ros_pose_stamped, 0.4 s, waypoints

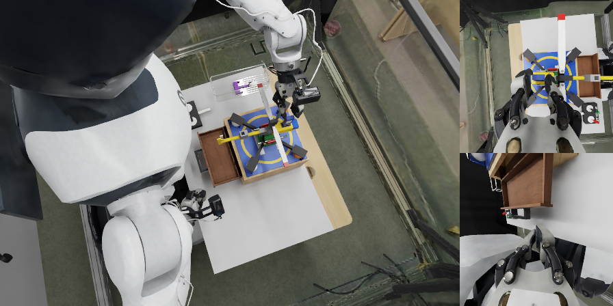R 77 -109 123, 48 61 -63, -1 -71 -70, 0. L 435 -1 313, -5 -70 -72, -100 8 -1, 24. Camera 145 -257 1072, 8 25 -96, 95 -32 0
right_pose: {position: {x: 0.0766, y: -0.1092, z: 0.1233}, orientation: {x: -0.897, y: 0.100, z: -0.226, w: 0.367}}
right_gripper: {position: 0.0000}
left_pose: {position: {x: 0.4347, y: -0.0009, z: 0.3126}, orientation: {x: 0.627, y: -0.682, z: 0.260, w: 0.273}}
left_gripper: {position: 0.0244}

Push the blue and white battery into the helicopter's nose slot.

right_pose: {position: {x: 0.0768, y: -0.1092, z: 0.1230}, orientation: {x: -0.897, y: 0.100, z: -0.226, w: 0.367}}
left_pose: {position: {x: 0.4348, y: 0.0013, z: 0.3034}, orientation: {x: 0.629, y: -0.678, z: 0.263, w: 0.275}}
left_gripper: {position: 0.0000}
